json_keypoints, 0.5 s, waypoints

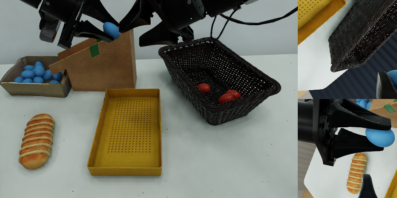R 408 44 244, 28 80 -53, 37 -60 -71, 46. L 458 102 225, 20 -75 -63, 76 -28 59, 26. Camera 29 13 416, 75 2 -66, 1 -100 -2
{"right": {"points": [374.1, -51.9, 308.0, 395.6, 63.7, 267.3, 419.6, 24.2, 220.7]}, "left": {"points": [433.6, 191.9, 300.4, 475.6, 95.3, 238.5, 440.7, 108.4, 211.5]}}

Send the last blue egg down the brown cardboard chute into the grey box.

{"right": {"points": [363.3, -87.5, 319.3, 383.8, 27.3, 276.1, 408.4, -13.2, 230.3]}, "left": {"points": [492.5, 182.0, 321.5, 530.1, 110.0, 232.6, 519.0, 121.7, 220.7]}}
